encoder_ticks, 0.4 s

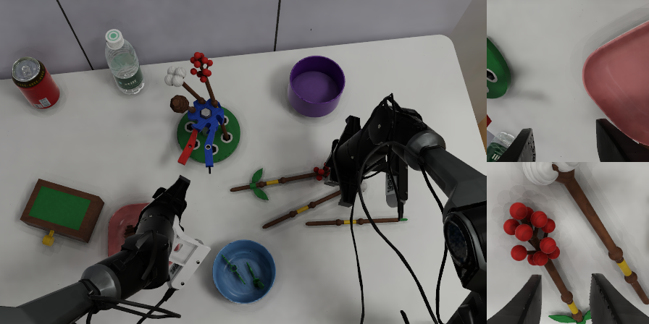R joints 8 105 -61 21 46 99, 330 -204 75, 4 28 -96, -97 26 4, 30. L joints -50 95 -44 59 31 30, 294 106 101, 58 -2 -82, -64 61 -47, 41. Camera 17 -1 1018, 35 -4 -94, -12 -99 0
2139,3244,1354,2284,2572,3177,30,1483,3131,1550,2719,2406,2390,41

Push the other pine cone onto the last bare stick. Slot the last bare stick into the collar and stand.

2116,3164,1483,2137,2542,3184,30,1485,3112,1603,2716,2408,2529,40
